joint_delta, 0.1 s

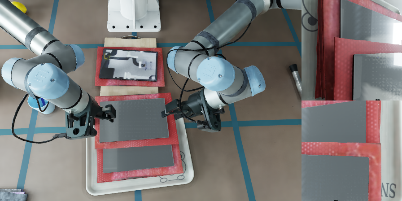R joints 46 -46 71 -66 127 60, 596 -120 77, -1 26 -97, 2 -97 -26, 66. L joints -47 -146 -61 34 -225 92, 590 118 88, 1 -64 -77, 3 -77 64, 61. Camera 850 2 799, -41 7 -91, 6 100 5

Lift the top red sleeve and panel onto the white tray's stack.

R515533449508513478499 L486478544471508497499
